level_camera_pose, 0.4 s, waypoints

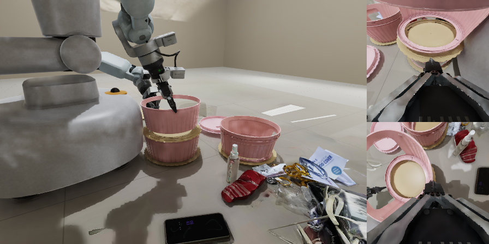R -28 212 657, 35 92 20, 22 12 -97, 2. L -112 316 879, 43 58 -69, -85 1 -53, 0. Camera 445, 0 36 93, 100 0 0
R493553414535592520522512403002 L472579470543558431415501447000

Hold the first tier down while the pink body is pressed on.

R493555413534592519520513403000 L472582469543558431415501447000
